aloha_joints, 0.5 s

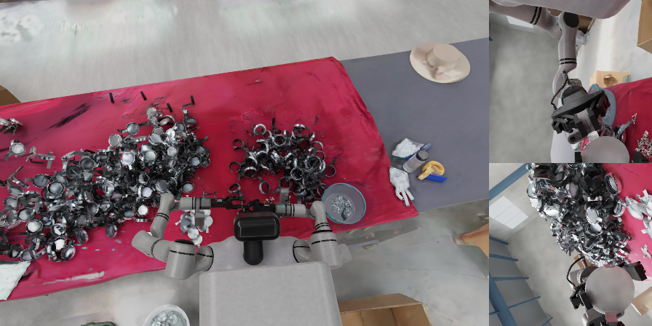R joints 2 114 -99 -79 -63 -81 201, 237 16 240, 9 99 6, -57 10 -81, 11. L joints -18 -93 112 66 44 76 8, 275 35 213, 1 -99 -13, -16 13 -98, 63. Camera -170 31 1421, 47 -2 -88, -6 -100 -1
[-0.322, -1.620, 1.962, 1.152, 0.775, 1.335, 0.148, 0.98, 0.027, 1.982, -1.730, -1.384, -1.094, -1.407, 3.515, 0.17]

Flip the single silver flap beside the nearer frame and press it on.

[-0.319, -1.569, 1.934, 1.066, 0.747, 1.447, 0.193, 1.00, 0.033, 1.900, -1.667, -1.281, -1.020, -1.528, 3.459, 0.00]
